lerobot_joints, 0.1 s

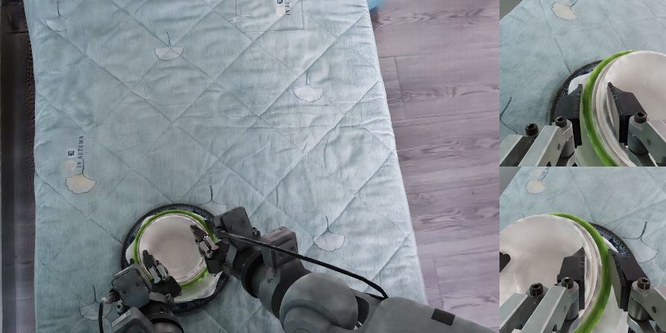R joints -36 61 -38 93 68 -15 30, 488 71 71, 60 46 -65, 40 -88 -25, 22. L joints 65 -62 14 -106 -58 -3 -60, 447 166 72, 75 16 -65, 40 -89 24, 20. Camera 153 34 1208, 35 -4 -94, -12 -99 0
{"right_j1.pos": -36.5, "right_j2.pos": 60.9, "right_j3.pos": -38.4, "right_j4.pos": 93.1, "right_j5.pos": 67.6, "right_j6.pos": -14.8, "right_j7.pos": 29.9, "right_grip.pos": 22, "left_j1.pos": 65.2, "left_j2.pos": -61.6, "left_j3.pos": 14.1, "left_j4.pos": -105.6, "left_j5.pos": -58.5, "left_j6.pos": -3.2, "left_j7.pos": -60.3, "left_grip.pos": 20}

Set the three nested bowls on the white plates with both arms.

{"right_j1.pos": -36.7, "right_j2.pos": 61.1, "right_j3.pos": -38.6, "right_j4.pos": 92.0, "right_j5.pos": 67.0, "right_j6.pos": -14.0, "right_j7.pos": 29.5, "right_grip.pos": 0, "left_j1.pos": 65.4, "left_j2.pos": -61.9, "left_j3.pos": 14.3, "left_j4.pos": -104.8, "left_j5.pos": -58.4, "left_j6.pos": -3.6, "left_j7.pos": -59.4, "left_grip.pos": 0}
